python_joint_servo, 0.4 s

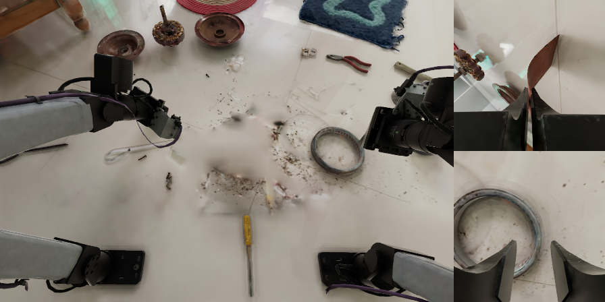R joints -12 76 43 -22 0 0, 301 -373 70, 57 -12 -81, -20 -98 0, 41. L joints -11 97 55 -10 7 110, 431 235 71, 58 -24 -78, -63 47 -62, 3. Camera 54 8 551, 41 1 -91, 1 -100 0
right.servo_j([-0.208, 1.319, 0.754, -0.380, -0.002, -0.003])
right.gripper.move(0.041)
left.servo_j([-0.196, 1.690, 0.963, -0.173, 0.128, 1.923])
left.gripper.move(0.003)

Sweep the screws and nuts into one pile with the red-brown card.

right.gripper.move(0.040)
left.servo_j([-0.256, 1.491, 0.787, -0.331, -0.126, 1.549])
left.gripper.move(0.000)
